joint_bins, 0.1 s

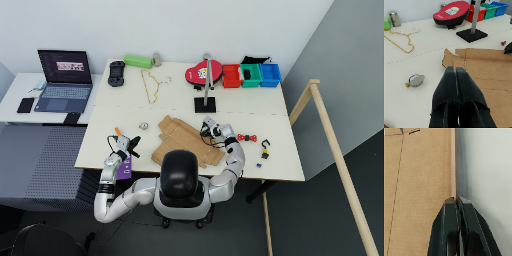R joints -54 -35 43 40 37 36 54, 367 -80 37, 22 70 -68, 79 -54 -30, 3. L joints 33 57 34 -32 -60 22 -30, 258 225 180, 85 -47 -21, -48 -88 3, 0. Camera -186 -34 1072, 49 1 -87, 3 -100 1

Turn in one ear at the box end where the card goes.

135 123 126 107 128 132 113 0 128 128 128 128 128 128 128 0
